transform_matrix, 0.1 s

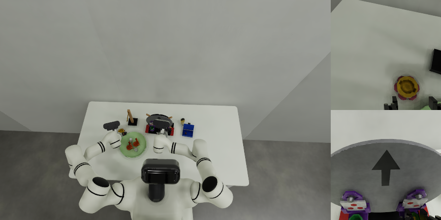R 446 -41 110, 63 -12 -77, -18 -98 0, 18. L 432 282 61, 48 12 -87, 26 -97 0, 55. Camera -86 -41 1330, 49 0 -87, -2 -100 -1
right matrix: 0.756 -0.176 0.631 0.446 -0.132 -0.984 -0.117 -0.041 0.641 0.005 -0.767 0.110; gripper: 0.018
left matrix: 0.840 0.255 0.479 0.432 0.223 -0.967 0.123 0.282 0.494 0.003 -0.869 0.061; gripper: 0.055

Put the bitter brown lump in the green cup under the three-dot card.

right matrix: 0.756 -0.176 0.630 0.440 -0.134 -0.984 -0.114 -0.039 0.641 0.002 -0.768 0.119; gripper: 0.024
left matrix: 0.840 0.255 0.478 0.432 0.224 -0.967 0.123 0.282 0.494 0.004 -0.869 0.061
